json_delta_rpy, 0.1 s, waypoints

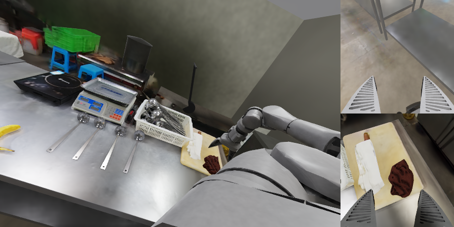R 121 -803 168, 8 -33 -94, -97 -23 0, 119. L 447 231 -197, 52 1 -86, 0 -100 -1, 119. Base. Head -48 39. Camera 48 -22 636, 49 -74 -47, -65 -66 37

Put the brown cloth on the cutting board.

{"right": {"position": {"x": -1.3, "y": 0.3, "z": 0.1}, "rotation": {"roll": 0.6, "pitch": 0.1, "yaw": 0.1}, "grip": 1.00}, "left": {"position": {"x": -0.1, "y": 0.0, "z": 0.6}, "rotation": {"roll": 0.0, "pitch": -0.1, "yaw": 0.0}}, "head": {"pan": 0.0, "tilt": -0.2}}
